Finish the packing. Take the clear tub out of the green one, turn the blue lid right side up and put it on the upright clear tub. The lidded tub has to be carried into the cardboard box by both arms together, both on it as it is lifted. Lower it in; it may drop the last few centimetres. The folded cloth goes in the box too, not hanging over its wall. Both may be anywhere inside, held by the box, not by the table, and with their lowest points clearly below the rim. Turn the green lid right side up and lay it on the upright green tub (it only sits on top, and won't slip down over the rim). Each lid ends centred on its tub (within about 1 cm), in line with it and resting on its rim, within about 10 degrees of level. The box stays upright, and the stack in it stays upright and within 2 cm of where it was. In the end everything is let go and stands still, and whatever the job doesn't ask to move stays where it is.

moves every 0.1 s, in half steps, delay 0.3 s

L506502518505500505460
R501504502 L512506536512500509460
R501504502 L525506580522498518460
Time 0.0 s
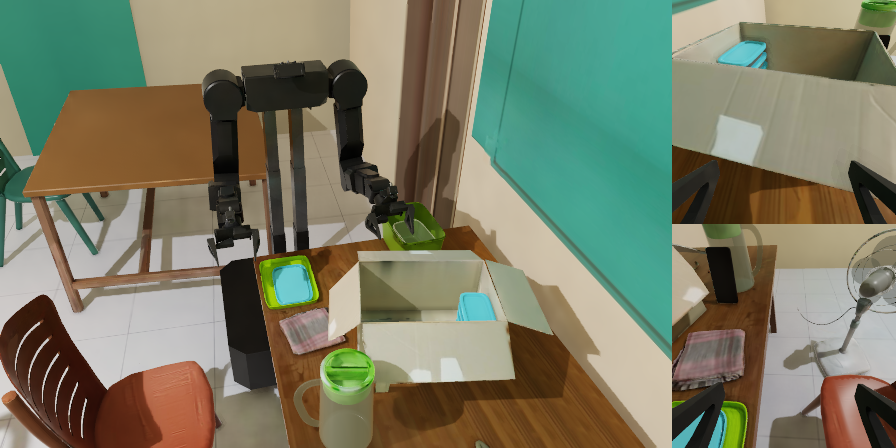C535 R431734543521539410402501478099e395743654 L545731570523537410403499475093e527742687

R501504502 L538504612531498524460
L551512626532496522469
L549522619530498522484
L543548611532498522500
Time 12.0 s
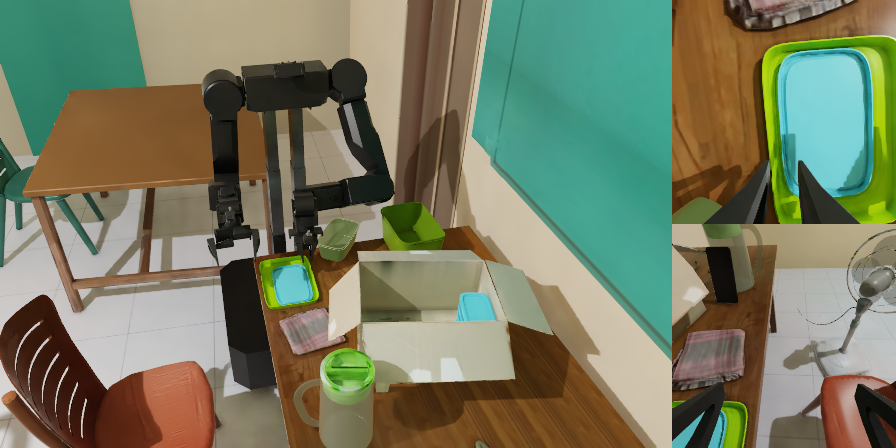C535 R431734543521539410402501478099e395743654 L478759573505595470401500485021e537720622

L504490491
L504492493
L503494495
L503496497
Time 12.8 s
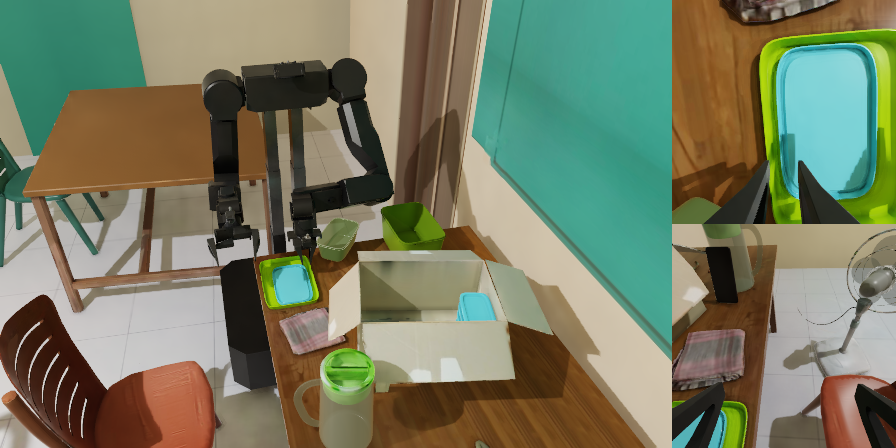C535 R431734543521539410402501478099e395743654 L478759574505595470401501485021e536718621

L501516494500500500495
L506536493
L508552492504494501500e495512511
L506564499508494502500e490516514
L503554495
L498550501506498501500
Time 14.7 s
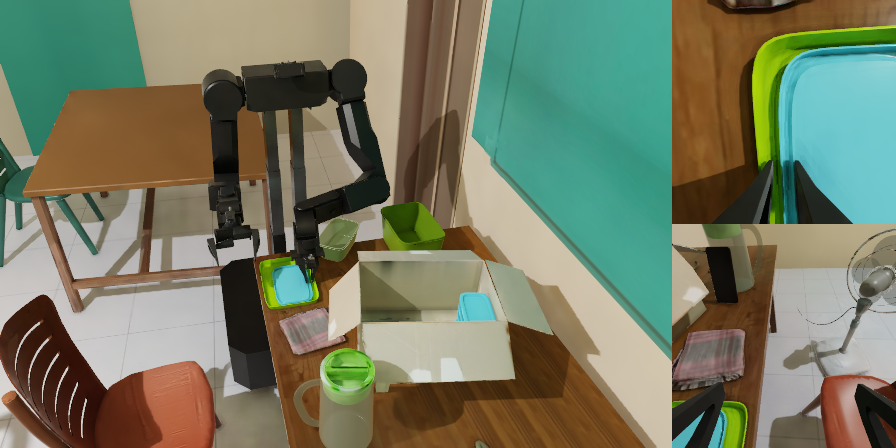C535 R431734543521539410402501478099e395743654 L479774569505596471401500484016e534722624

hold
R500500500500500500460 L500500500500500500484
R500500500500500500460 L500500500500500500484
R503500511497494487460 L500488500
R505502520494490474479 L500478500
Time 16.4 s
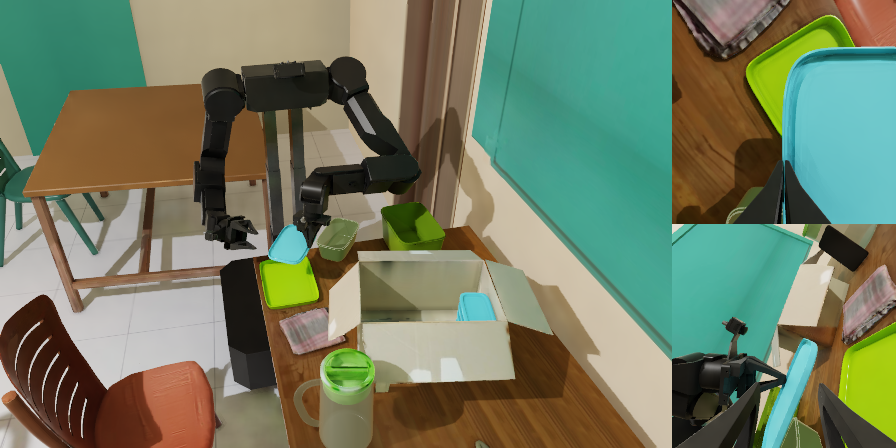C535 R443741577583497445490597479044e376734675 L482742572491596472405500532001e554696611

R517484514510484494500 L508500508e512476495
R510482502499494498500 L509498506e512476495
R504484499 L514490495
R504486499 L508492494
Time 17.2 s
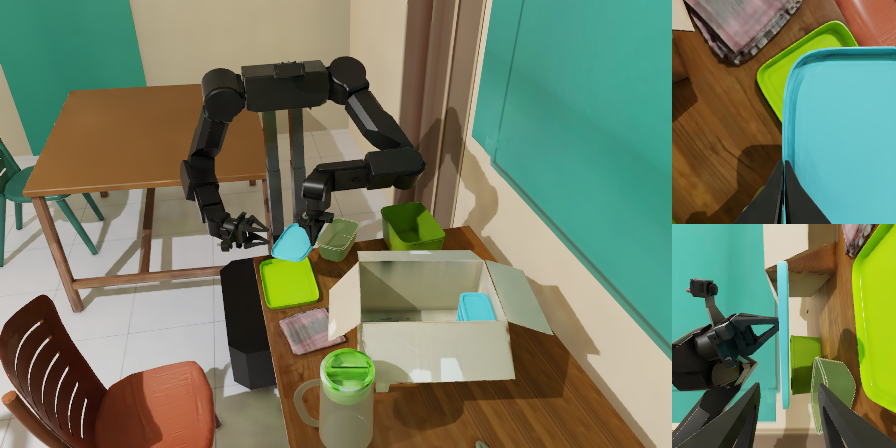C535 R449742586594502466498600501044e369732671 L483741573492596472406502533001e556690609

hold
hold
hold
hold
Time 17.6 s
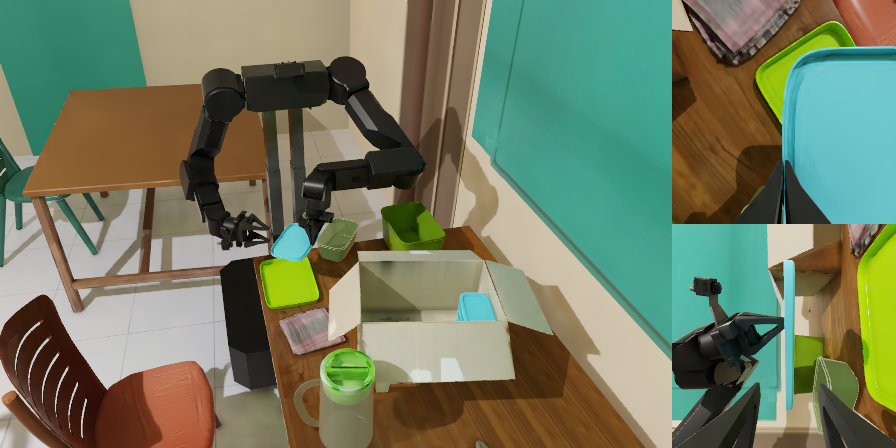C535 R449741586594502466498600500044e369732671 L483741573491596472406501533001e556690609

R509500496
R518502492
R532502485498498500500
R543508484
R545510484
R540518487
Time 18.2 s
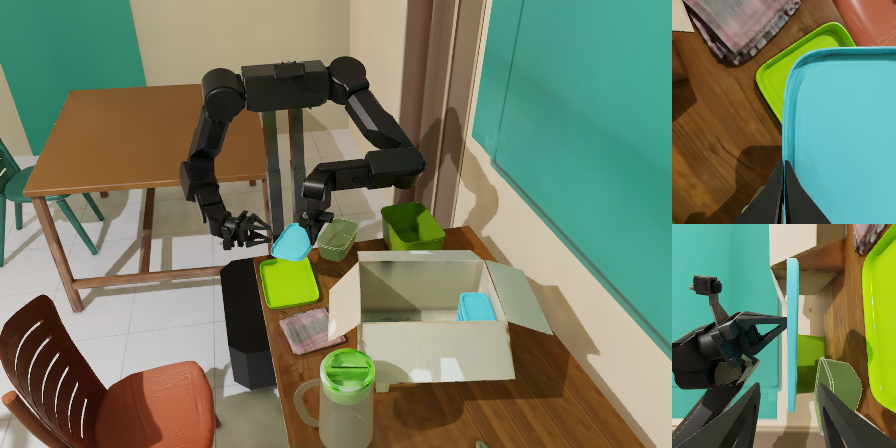C535 R452739585595501468499600498044e370733668 L483741573491596472405501533001e556690609

R525520492
R518518492
R511518497
R509516498
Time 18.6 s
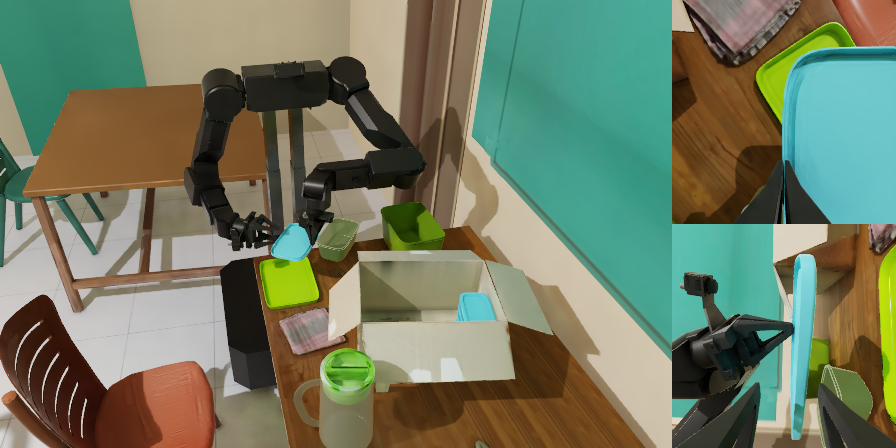C535 R458739582595500469499600497044e374735665 L483741573491596472405501533001e556690609

R504516499
R504516499
R504516499
R504516499
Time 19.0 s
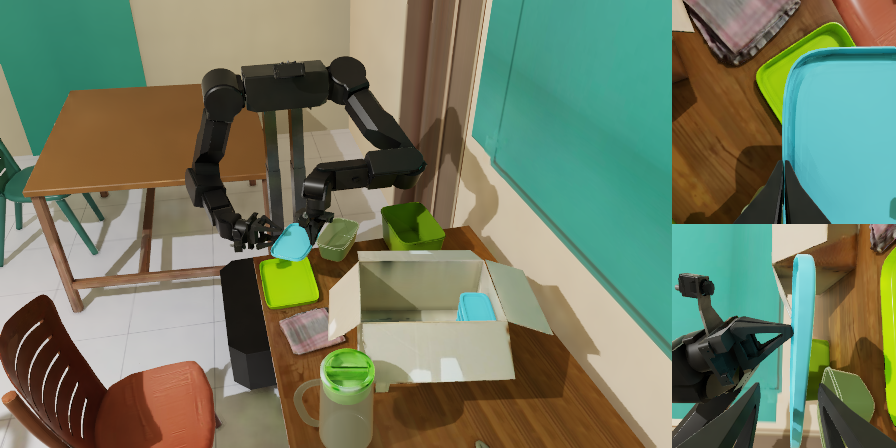C535 R459739582595500469499600497044e375736664 L483741573491596472405501533001e556690609

R504510499
R502506500
hold
hold
hold
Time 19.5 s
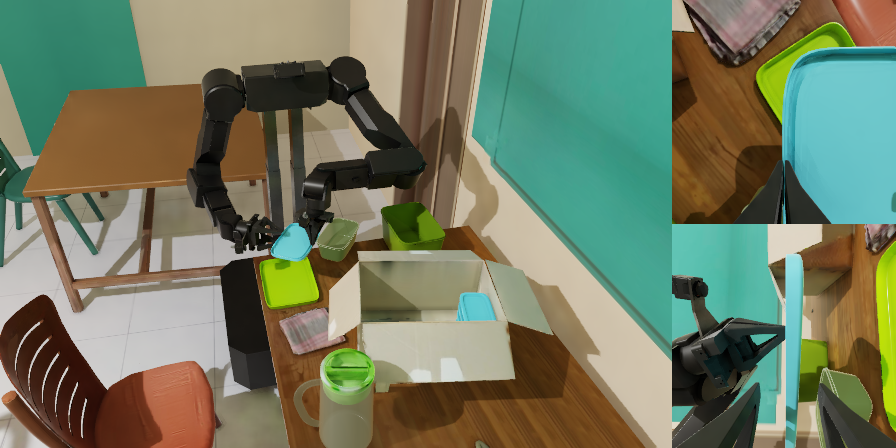C535 R460741582595500468499600499044e376736665 L483741573491596472405501533001e556690609

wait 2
R500502500500500502460
R500502500500500502460
R500500500500500500470
R500498500500500500490
R500498500500500500492
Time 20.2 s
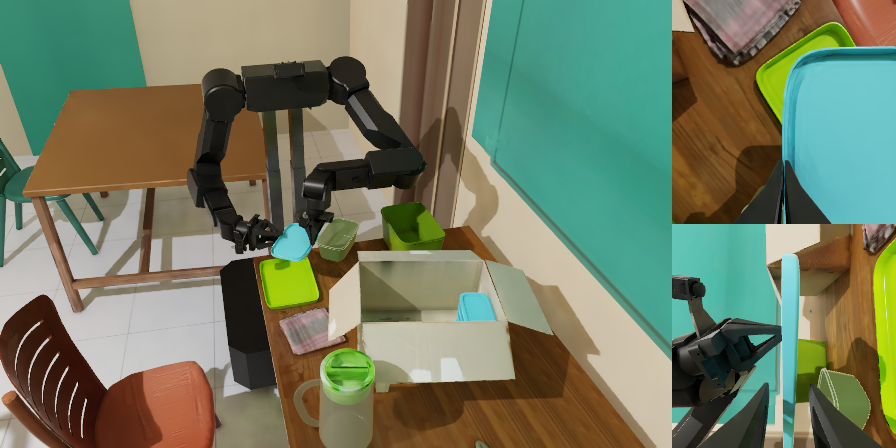C535 R460741581595501468498600499009e376736665 L483741573491596472405501533001e556690609

R500498500500500500492
R500498500500500500492
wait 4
L500500500500500500522
L500500500500500500522
L501490502500500500516
L503482505e505466487
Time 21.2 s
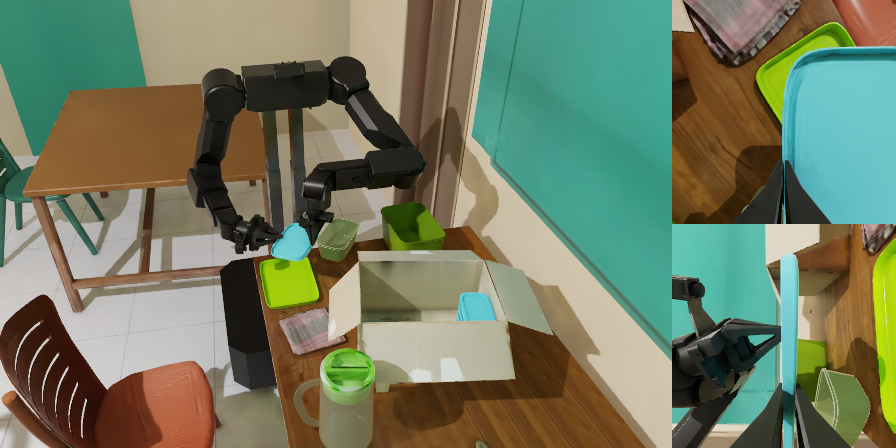C535 R460741581595502468498600499008e376736665 L483741573491596472405501533006e556689609

R501496502488498505492 L514464493e515448487
R503494505479498511492 L528448478
R506490510456496526492 L546450456
R509482513438494536492 L555454437
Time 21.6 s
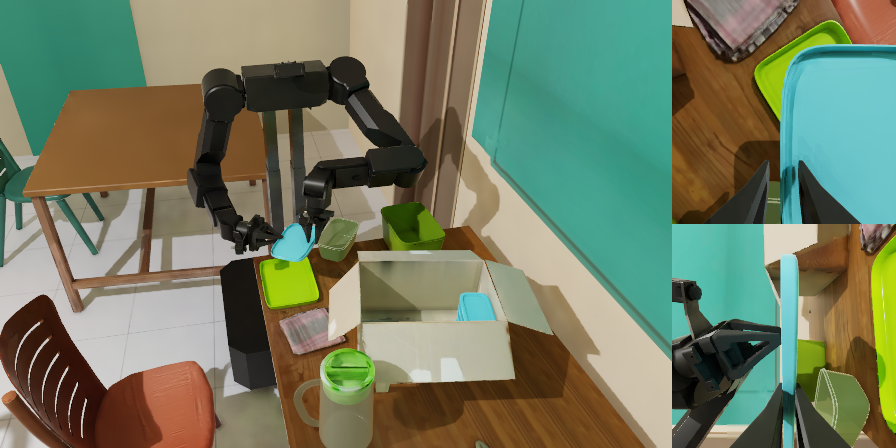C535 R460741581595502468497600496008e376736664 L484737573491596472405501533022e558685608

R510472517431492539492 L565458421498494501500e536446511
R509470515428494542492 L572466417498490500500e531444508
R512468519426492540492 L560474432497492497500
R515466522424490539492 L540488454500492498500
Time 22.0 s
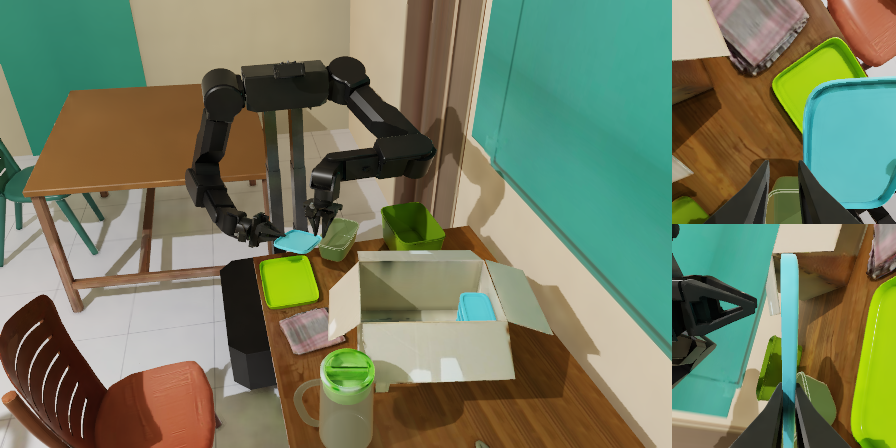C535 R462741583593513467473587459008e374736664 L491728565488596474407498536022e563676609

R521474530425486537492 L520498478
R528474538426482533492 L510500486
R534484545426478533492 L504498493
R538484548424478531492 L504500493e499482496
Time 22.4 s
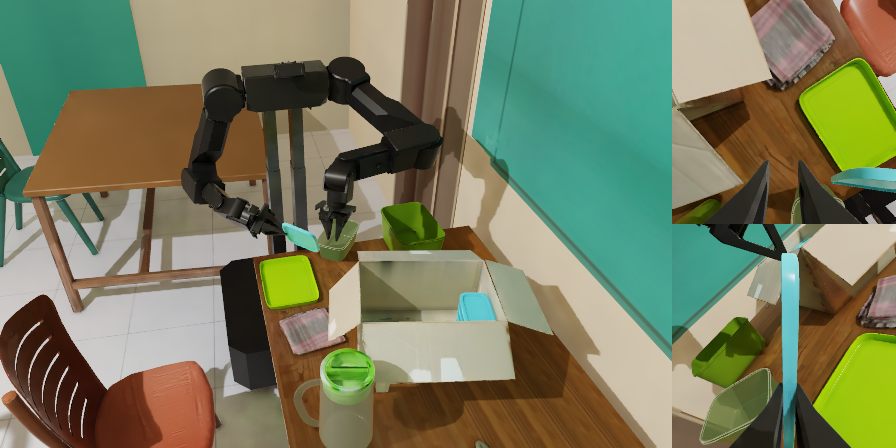C535 R465737586590521462456542421008e372735662 L499725556491596472406501534022e567670610

R539486551425476529492 L504500493e499478496
R540484553427476529492 L510500492
R543490558427478529492 L505508497
R547494561425478527492 L502508500
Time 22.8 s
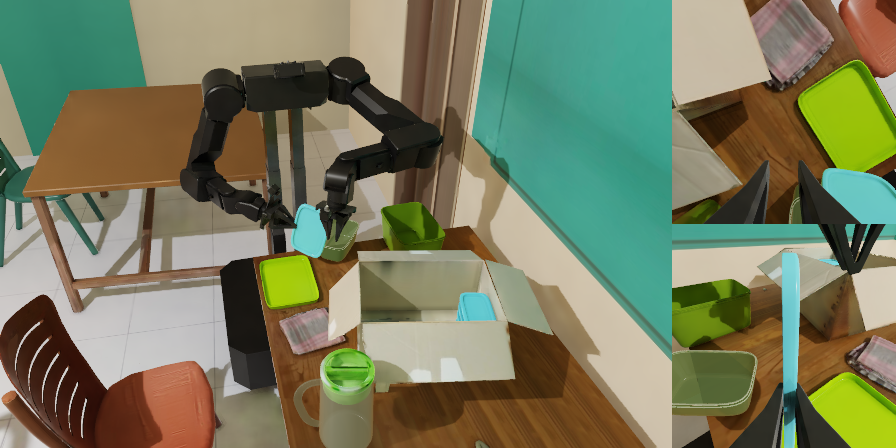C535 R473736593589523461465482408008e372735661 L499723556490596472406500534022e567668609

R549506568426478525492 L502506500
R552520575428478525492 L500506502
R553530579429480528492 L500504502
R553540577429480528492 Le500486498
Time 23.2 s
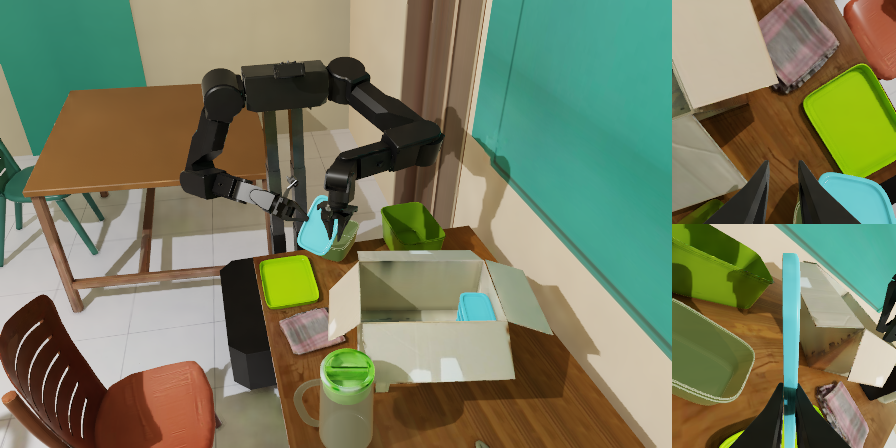C535 R482736602589521459486427433008e373736659 L499724555491595472406501533022e567667609

R547554569440482526492 Le499484498
R538562555446484526492 L502494499
R522566528465490518492 L499490496
R511570515483494512492 L499496498
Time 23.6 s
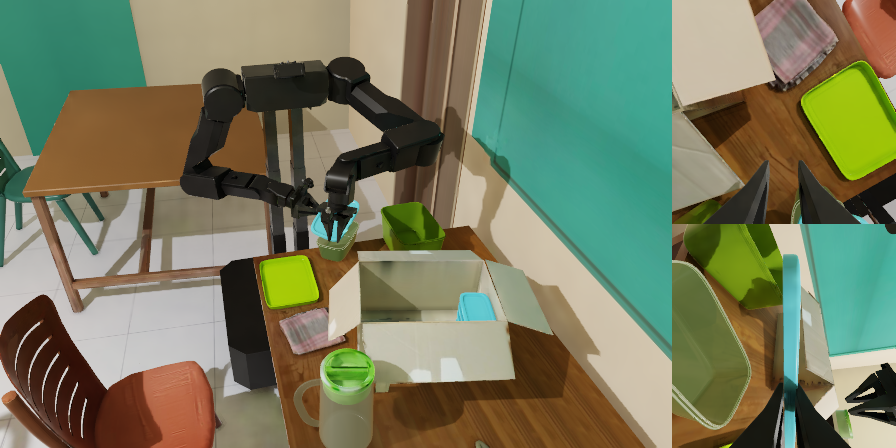C535 R493740617590515460506403479008e375736657 L499726556491596473406500533022e566666609

R498568500491500510492
R498558500499500506492
R497540495
R497528495
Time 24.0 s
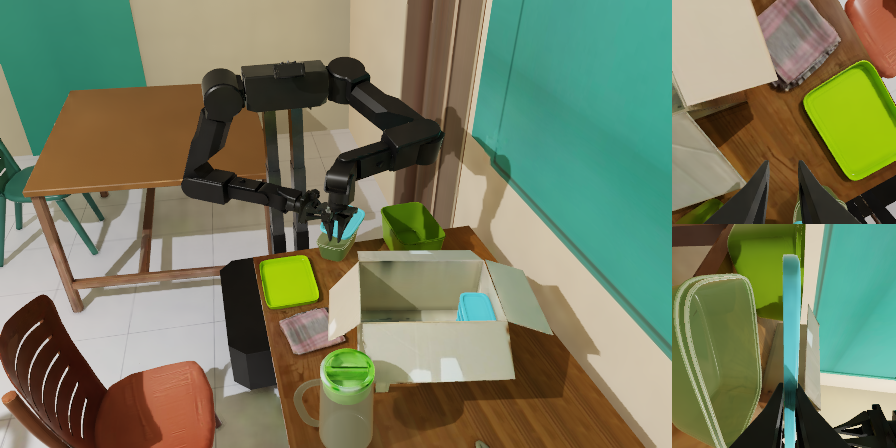C535 R496751621591514461514401497008e377737654 L499725555491596472406501533022e566665608

R497514495
R499508496
R499506496
R499506496
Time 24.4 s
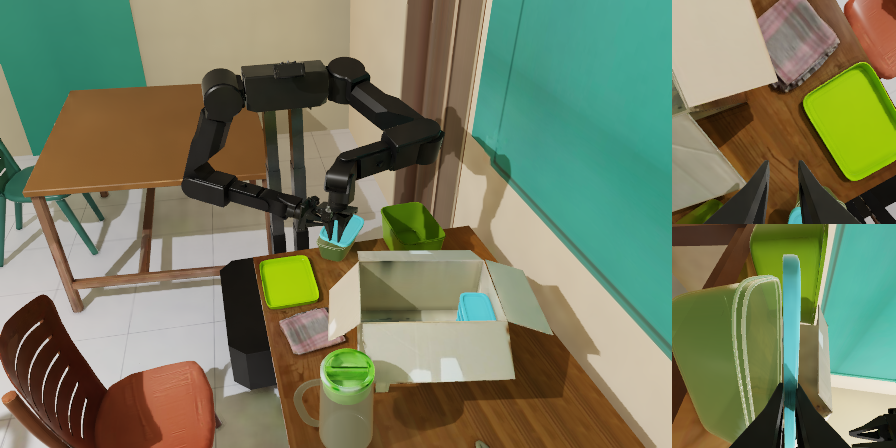C535 R496754621591516461515401496008e377737654 L499724555491596472406500533022e566665608

R499506496
R499506496
R499504496
hold
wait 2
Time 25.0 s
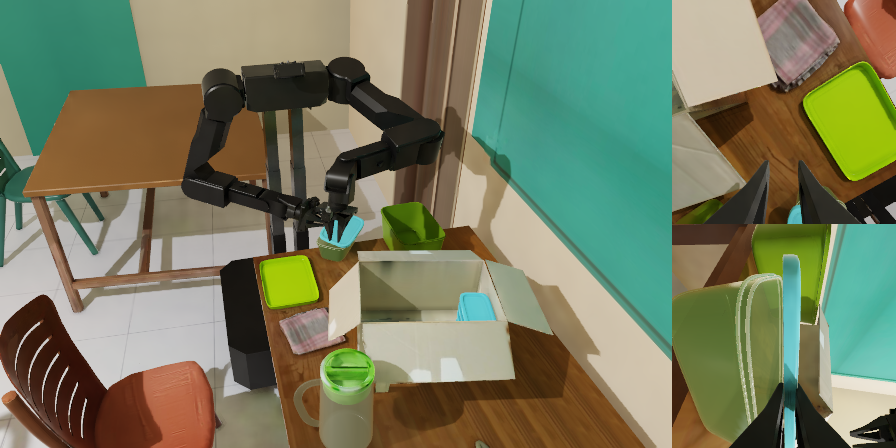C535 R496755621591516461516401497008e377737654 L499724555491596472406500533022e566665608

hold
R494502499
R489502495
R483506494500498500492
R476508490
R472512489
R473508491500500500492
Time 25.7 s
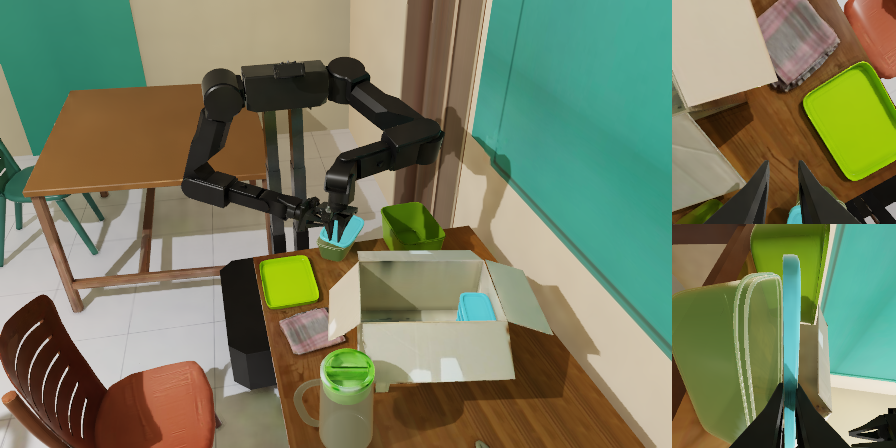C535 R495755621591514461515401498008e376737653 L499725555491596472406500533022e566665608

R475506492
R475508494
R482508498
R486506497
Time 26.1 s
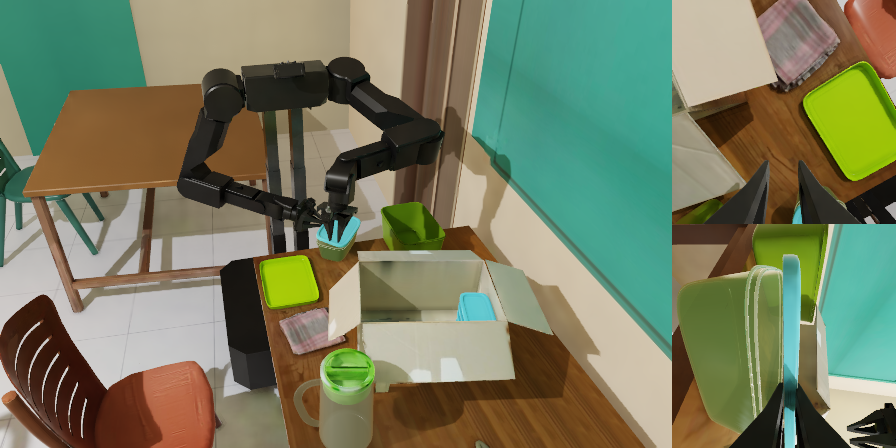C535 R492755620592513462514401499008e373736652 L499725555491596472406500533022e566665608

R491504496
R491504496
R491504496
R491504496
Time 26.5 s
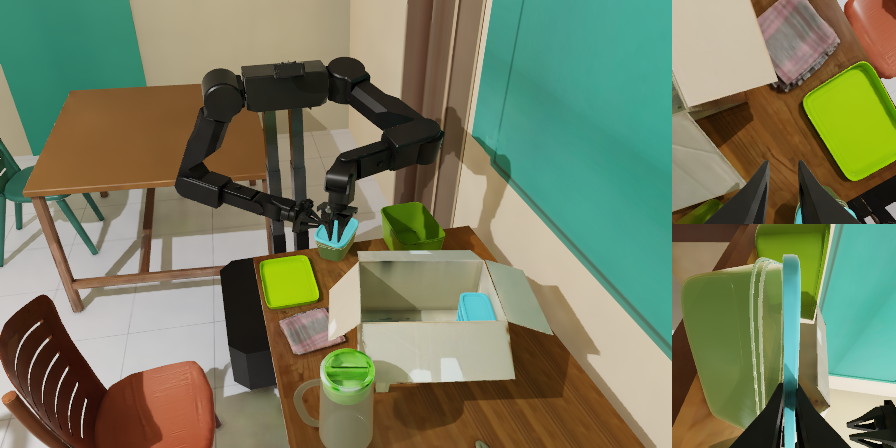C535 R491755620592513462514401499008e372735652 L499725555491596472406500533022e566665608

R492504498
R494502501
R497502503
hold
hold
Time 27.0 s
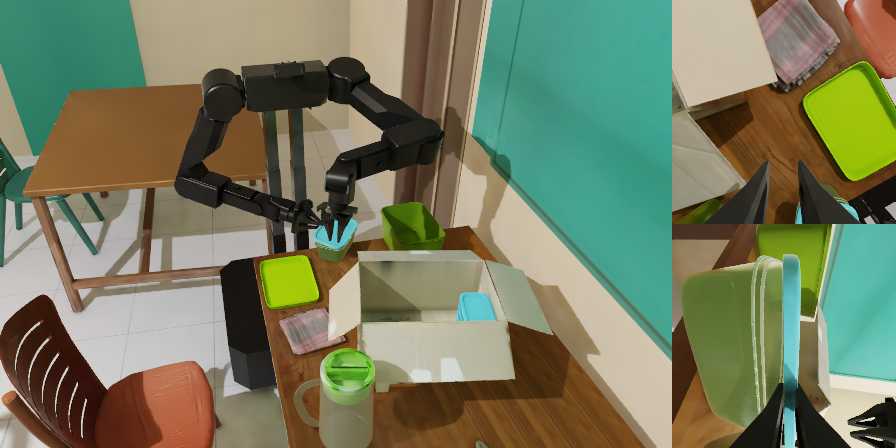C535 R490756619591514462515401498008e372735652 L499725555491596472406500533022e566665608

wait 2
R500498500500500500514
R500500500500500500506 L498500501
R491500504 L488514514500492500500
R482502506 L479530526500482500500
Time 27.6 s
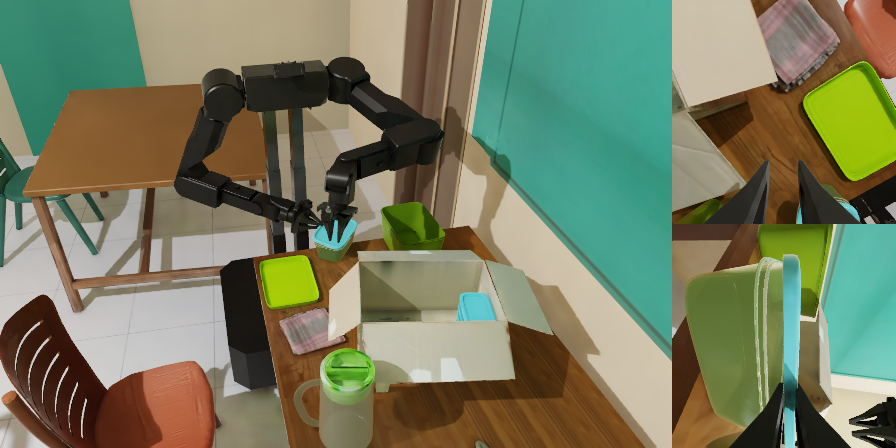C535 R490756619591514462515401498013e371735652 L499725555491596472406500533022e566665608

R463500516 L450562552500476502500
R450494519 L422590575503470503500
R445486523 L404606590507474506500
R448482520 L411600579503474505500
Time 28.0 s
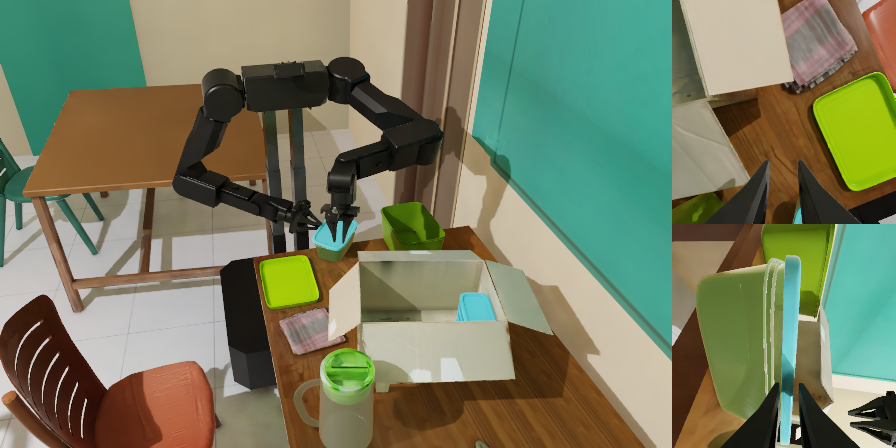C535 R487757621591515462515401498014e368733653 L502728556498595468401503513022e563670608

R473480510 L427600571503472505500
R495484503 L430604567503474505500
R507486496 L441586554505480505500
R507486496 L456564537503482505500
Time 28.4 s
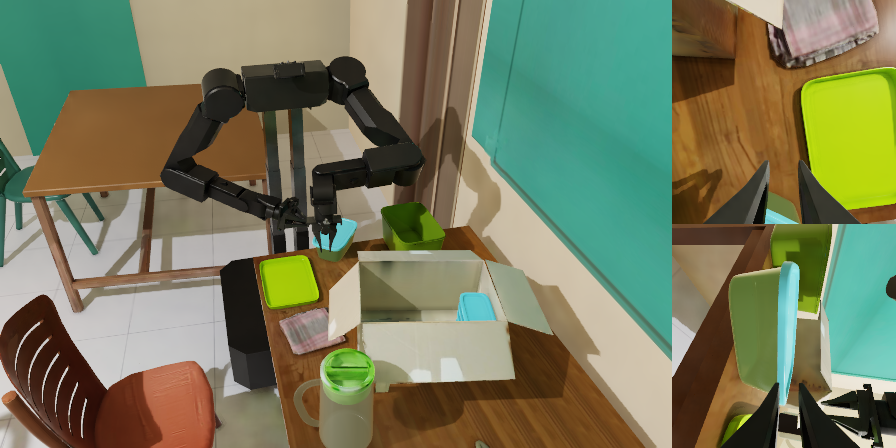C535 R477756625591516463516401497014e360728655 L490747570504595469401501489022e551689607

R507488496 L476532515501488502500e467566533
R507486496 L479526518509494504500
R505490495 L485504501
R503494497 L486498497
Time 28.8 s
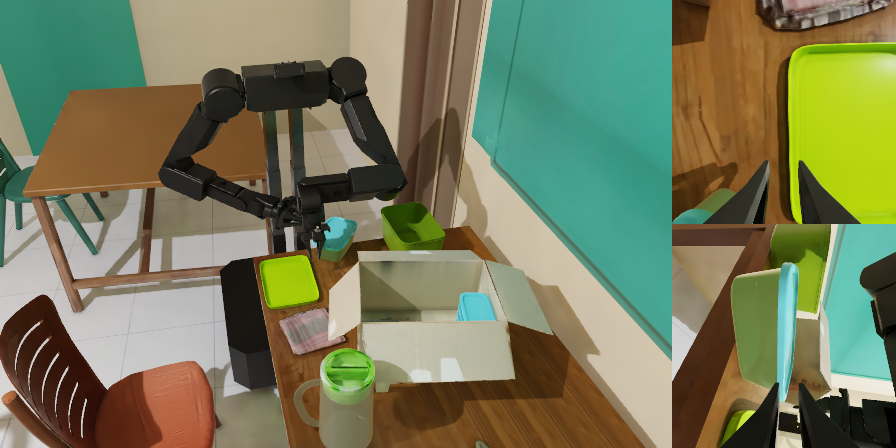C535 R477756625591516463516401498014e359727655 L483759578506596471403500477022e543706612

R502498499 L486498497
L486498497
L488498499
L492498498
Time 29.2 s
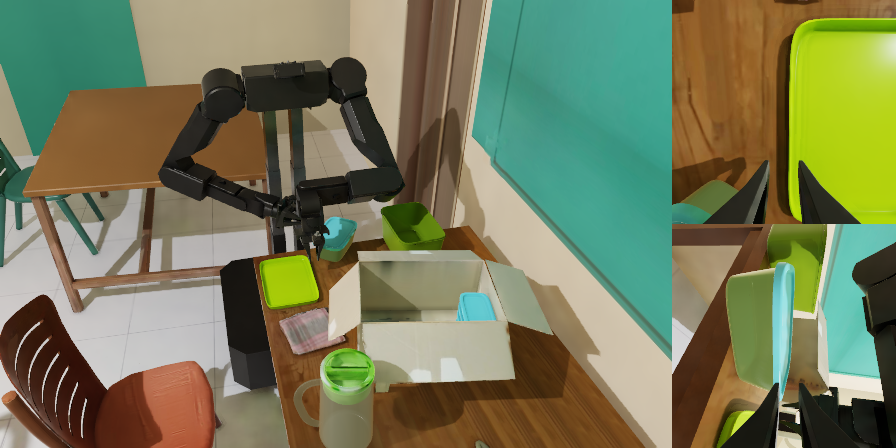C535 R477755625591515462515401498014e359727655 L483760579507596472403500477022e542709614

L497498497
hold
hold
hold
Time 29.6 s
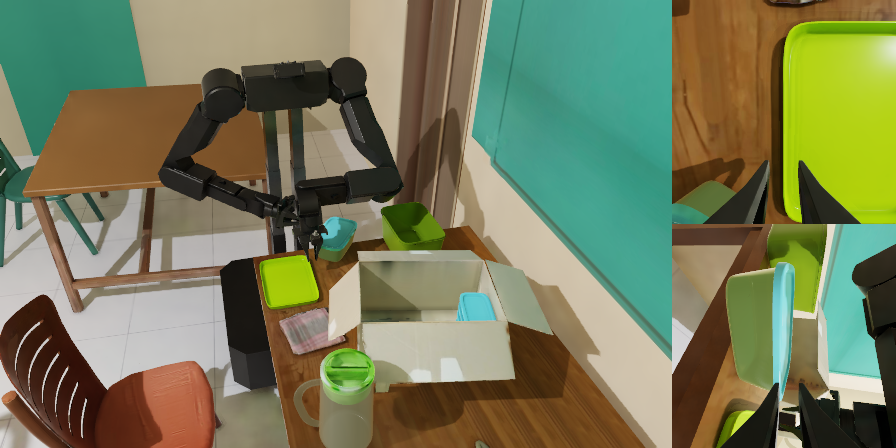C535 R477755625591515462515401498014e359727655 L482760578506596471403499477022e541709613

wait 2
L500508498
L501516496
L503538497
L502554499
L506560499506498499500
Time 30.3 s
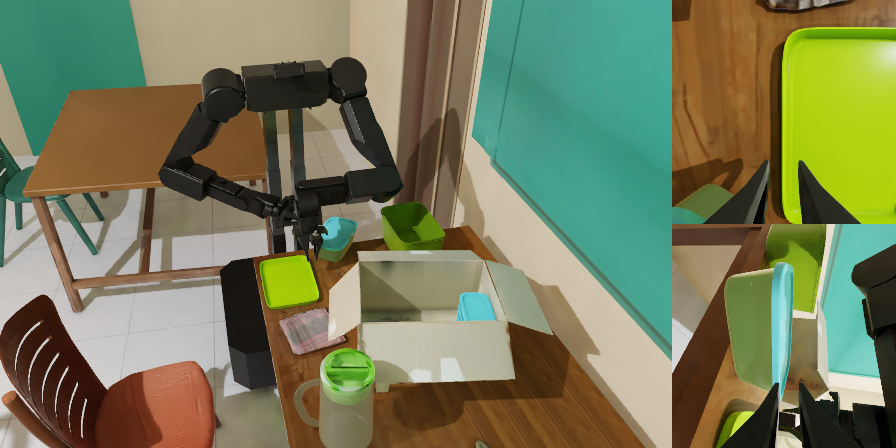C535 R477755625591515462515401498014e359728655 L482760576506595470403499477022e541710615

L507556498
L507544496e489536534
L503538503e490534533
L500532508506496501500
